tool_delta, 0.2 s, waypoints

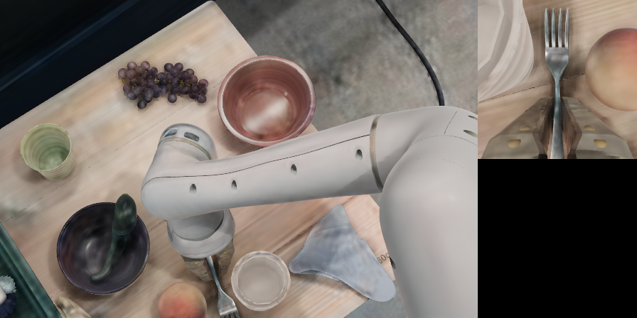R -41 1233 244, 12 94 -32, -94 0 -35, 7. Camera 1248, 0 94 33, 100 0 0

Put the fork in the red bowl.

R504500484499500504493
